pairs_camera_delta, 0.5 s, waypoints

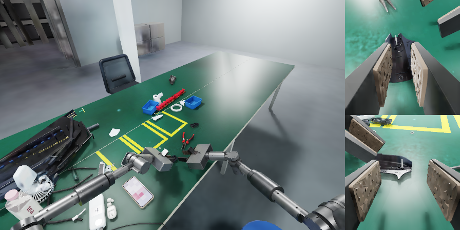R 58 236 947, -74 16 65, 50 -50 70, 46. L -14 251 943, 54 21 81, 70 42 -58, 18. Base. Camera 798, -1 -81 -58

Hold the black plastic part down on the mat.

R: position x=-6 y=+0 z=+3 rotation rx=-0.2 ry=-0.1 rz=+0.3 grip=-1 | L: position x=+2 y=+6 z=+9 rotation rx=+0.1 ry=+0.7 rz=+0.3 grip=-18 | base forward=+0 left=+0 turn_left=+0.0
